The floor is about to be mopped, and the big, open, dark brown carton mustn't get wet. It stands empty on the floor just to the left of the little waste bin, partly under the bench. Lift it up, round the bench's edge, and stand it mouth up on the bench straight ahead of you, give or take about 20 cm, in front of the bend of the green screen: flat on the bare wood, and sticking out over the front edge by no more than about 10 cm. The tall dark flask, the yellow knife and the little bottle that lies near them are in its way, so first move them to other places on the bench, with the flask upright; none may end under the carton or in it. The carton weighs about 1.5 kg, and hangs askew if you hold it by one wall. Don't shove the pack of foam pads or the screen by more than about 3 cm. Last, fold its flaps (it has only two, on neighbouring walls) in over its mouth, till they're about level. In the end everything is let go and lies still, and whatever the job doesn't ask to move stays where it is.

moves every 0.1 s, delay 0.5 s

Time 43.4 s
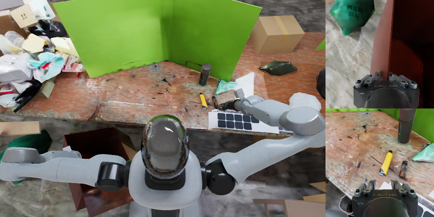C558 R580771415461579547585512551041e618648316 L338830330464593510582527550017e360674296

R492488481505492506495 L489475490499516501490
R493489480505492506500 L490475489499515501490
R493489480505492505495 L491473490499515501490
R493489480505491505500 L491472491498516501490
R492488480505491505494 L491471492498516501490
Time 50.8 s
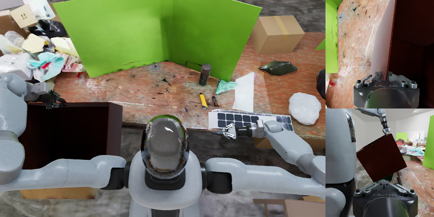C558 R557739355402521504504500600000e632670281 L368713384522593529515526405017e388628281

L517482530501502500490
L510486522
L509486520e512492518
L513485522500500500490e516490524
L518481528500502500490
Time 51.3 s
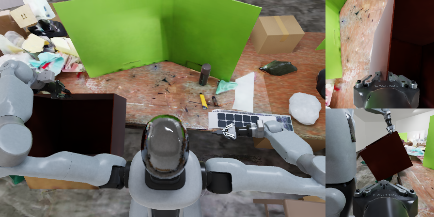C558 R557739355402521504504500600000e632670281 L376707396523593528511526404016e391624291

L511485520
L511486519
L515485521501500501490
L522482526
L514485519
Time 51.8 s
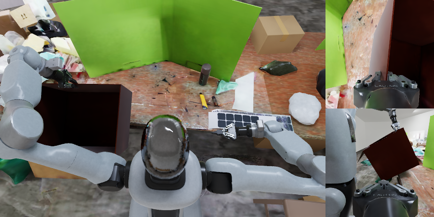C558 R557739355402521504504500600000e632670281 L384701407524593527508525404017e395621301

L500500500500500500490
L500500500500500500490
L494511493496498499500
L497509498
L497504499
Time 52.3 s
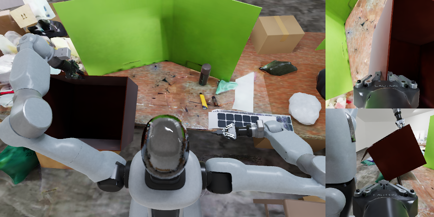C558 R557739355402521504504500600000e632670281 L391698414524594525507524403016e399620308

L497505498
L497505498
L497505498
L497505498
L497504498
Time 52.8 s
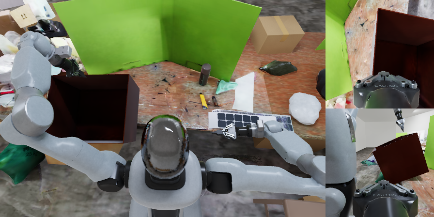C558 R557739355402521504504500600000e632670281 L392696415524594526506525403000e399620309

L498503499
L499502500
hold
hold
hold
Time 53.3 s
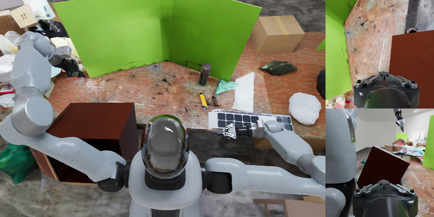C558 R557739355402521504504500600000e632670281 L391697414524594525507525403000e399620309

hold
hold
hold
hold
hold
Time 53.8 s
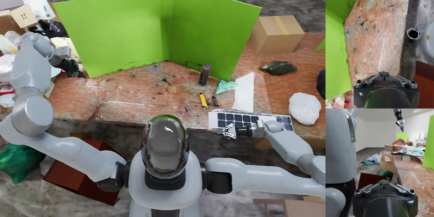C558 R557739355402521504504500600000e632670281 L391697414524594525507524403000e399620309

hold
hold
hold
hold
hold
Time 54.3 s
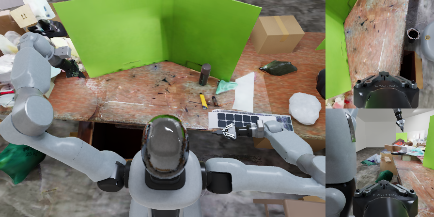C558 R557739355402521504504500600000e632670281 L391697414524594525507524403000e399620309

hold
hold
L497501500501499499500e498501497
L486504501503495497500e492504493
L471509502506490494500e483509488
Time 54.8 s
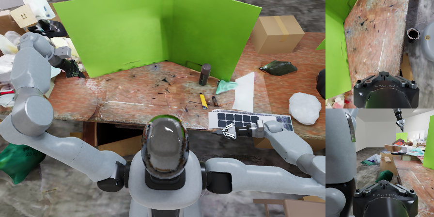C558 R557739355402521504504500600000e632670281 L391697414524594525507524403000e398621309

L457516502508485491500e475515483
L445525501510481489500e468521479
L436536498510478487500e463528476
L430550493510475485500e460536475
L429567489509472484500e459544475
L434586484507471484500e460552476
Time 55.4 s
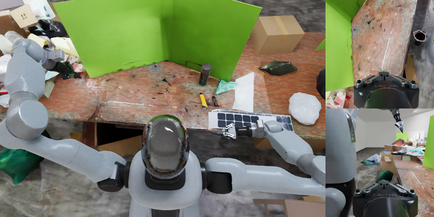C558 R557739355402521504504500600000e632670281 L380701416527589537522531408000e392625304

L446604480505471483500e462560480
L463622477502471483500e466566485
L484636474498473484500e471572492
L510644473495476485500e477575499
L535645474492480486500e484576507
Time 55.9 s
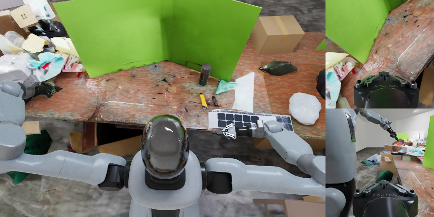C558 R557739355402521504504500600000e632670281 L343729412523573565569535437000e373645293

L559640474490485488500e492575515
L577630474488489491500e499571522
L589616474487493493500e505566527
L596599476487497495500e511560531
L594581476488500498500e515553534
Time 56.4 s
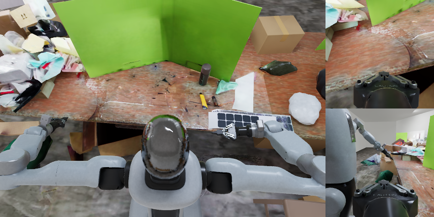C558 R557739355402521504504500600000e632670281 L337799400508571570597511478000e360681291

L589564477490503499500e518544534
L579549478491505501500e519536532
L565536482493506502500e518529528
L552524487495505502500e516521523
L535516490496504502500e512514518
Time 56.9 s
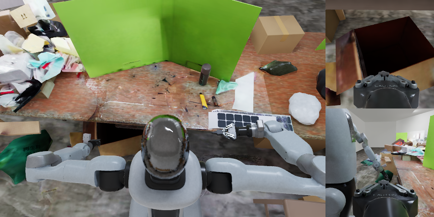C558 R557739355402521504504500600000e632670281 L380857387507584554599498490000e362714303

L521507495498503501500e507507511
L506502499e503502504
hold
L500499502
L500499502
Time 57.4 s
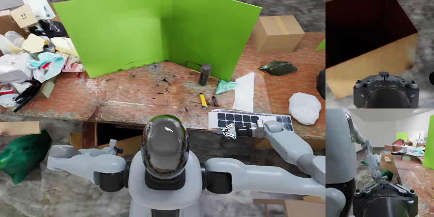C558 R557739355402521504504500600000e632670281 L412875378509590542598499482000e369728316

L500499502
L500499502
L500499502
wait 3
L512503509503496499514
L524507518507492499511
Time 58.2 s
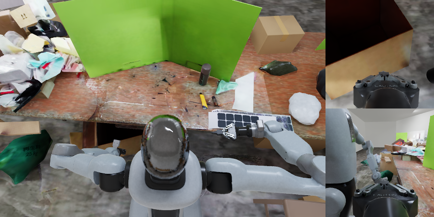C558 R557739355402521504504500600000e632670281 L413876378509591541598499481000e371731319

L530509518507492498509
L526509517507492498512
L523509520508491498511
L525509517507492498508
L524508518506492498513
L524509520507491498512
L524508519507492498508
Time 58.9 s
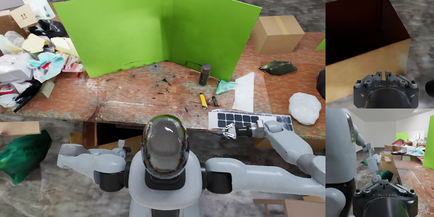C558 R557739355402521504504500600000e632670281 L423878386505586552600499493014e377739321

L523509519506493499510
L520508523506493499508
L521507522505494499506
L518508523504495500505
L517508525504496500500
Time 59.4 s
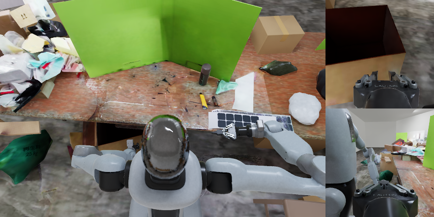C558 R557739355402521504504500600000e632670281 L437882395500578562600494507032e389751324

L515506524504497500500
L507503515502498500500
L504503513502498500500
L505503514
L509503513501499500500
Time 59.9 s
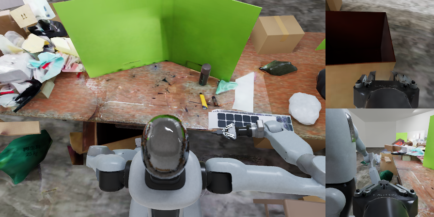C558 R557739355402521504504500600000e632670281 L449886407495573569598492516042e403760327

L505502511
L503502508501499500500
L503501507
L503501507501499500500
L503501507
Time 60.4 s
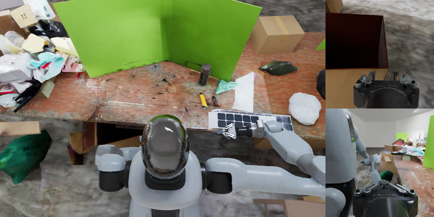C558 R557739355402521504504500600000e632670281 L454888415493571571598491518043e412764330

L503501507501499500500
L502501505
L501501503
L499500502
hold
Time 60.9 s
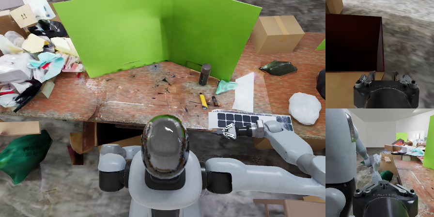C558 R557739355402521504504500600000e632670281 L456889418493570571598491519043e417765331

hold
hold
L498507508499500500500
L497515515497500500500
L494517519496499500500
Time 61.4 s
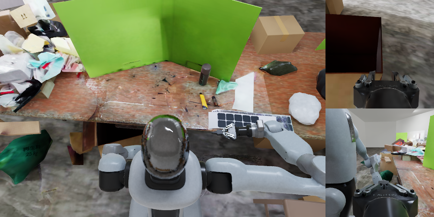C558 R557739355402521504504500600000e632670281 L457889419492569572598491520043e421766332

L491517519496499500500
L490518517495499500500
L490519516495499500500
L491512509497499501460
L489505502499499502460
L493502499500500501469
L498501499500500500489
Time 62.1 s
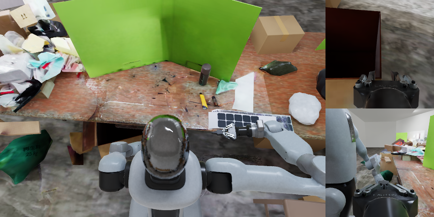C558 R557739355402521504504500600000e632670281 L457897428494574567597490520043e430767335

L501500499500500500494
L501500499500500500494
L501500499500500500494
L498496492500502499494
L496491485500504499494
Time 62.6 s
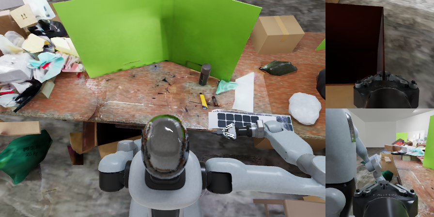C558 R557739355402521504504500600000e632670281 L454900430493576565597491521007e438767336

L498489483500505499494
L500488485500504499494
L502489485501505499495
L504490483501506499495
L503493480500506499495
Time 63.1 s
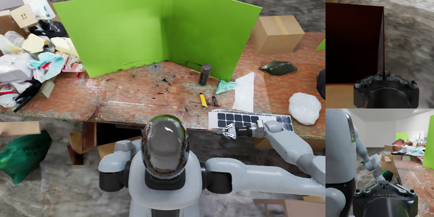C558 R557739355402521504504500600000e632670281 L452899427494577564598491519007e431767335

L502494480500506498495
L500496477500506498496
L499497475500506499496
L498498474500507499496
L498497475500507498496
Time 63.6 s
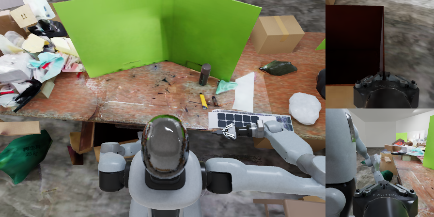C558 R557739355402521504504500600000e632670281 L448895417498577563599493512006e414764332

L496497475500506498496
L496498475500506499496
L497498474500507499496
L496498474500507499496
L496498475500506499496
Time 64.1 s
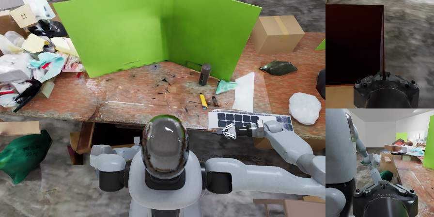C558 R557739355402521504504500600000e632670281 L445895404505578562600492502006e403760327

L495498475500506499496
L495498474500507499496
L495498474499507499496
L494498474499506499496
L494498474499506499496
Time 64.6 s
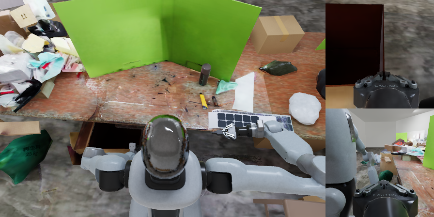C558 R557739355402521504504500600000e632670281 L440895391511579561599492492006e394757322

L495499473498507499496
L494499473497507499496
L494499476498506499496
L497499478498505500496
L499499481498504500496
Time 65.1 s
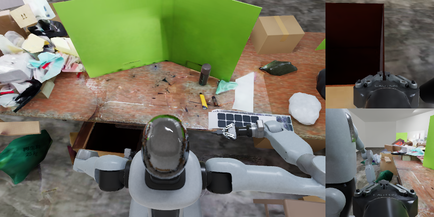C558 R557739355402521504504500600000e632670281 L434894378517580558598492482006e387753319

L502498489499503499496
L502499491499503498496
L502499490499503499496
L501499490
L502499490500502499496
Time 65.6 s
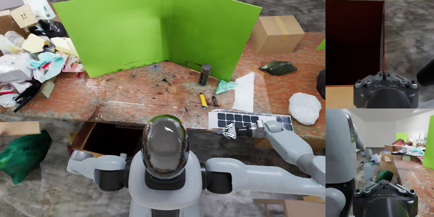C558 R557739355402521504504500600000e632670281 L429895367521582553596492474006e383749316

L502499491500503499496
L501499491
L501499492499502499496
L502499494
L503499496
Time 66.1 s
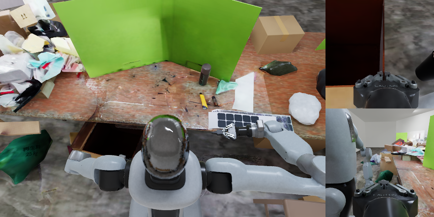C558 R557739355402521504504500600000e632670281 L428894364523583551595492471006e381748315

L504499498
L505499498
L505499498
L504499498
L504499498
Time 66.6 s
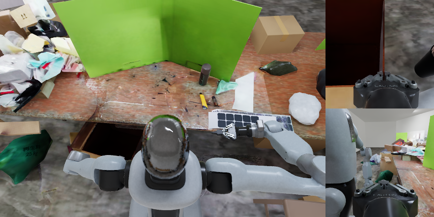C558 R557739355402521504504500600000e632670281 L427895362524583550595492469006e380747314

L504499499
L505499499
L505499499
L504499499
L504499499
L504499499
L500499488499504500496
L495499477499508502496
L491500471498509502496
L490500471497507501496
L490500473497507500496
L490500472497507500496
L488500472497507501496
L486500473497507501496
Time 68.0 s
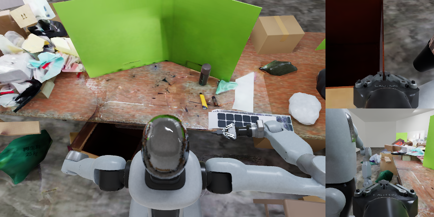C558 R557739355402521504504500600000e632670281 L424894355525585547592494461005e378745314

L486500474497507501496
L485501473497507501496
L483501474497507501496
L481500474497507501496
L481500475497506502495
